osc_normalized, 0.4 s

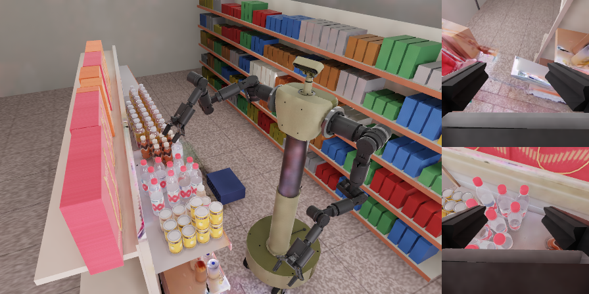R 721 -331 316, 71 2 -71, 4 -100 1, 76. L 591 398 -146, 73 -2 -68, 1 -100 3, 78. Base. Camera 1263 792 1096, -51 -65 -56, -78 62 0

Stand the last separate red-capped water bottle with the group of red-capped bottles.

[-0.305, -0.013, 0.254, -0.001, -0.006, 0.001, -0.99, 0.000, 0.000, 0.000, 0.000, 0.000, 0.000, -1.00, 0.000, 0.000, 0.000]
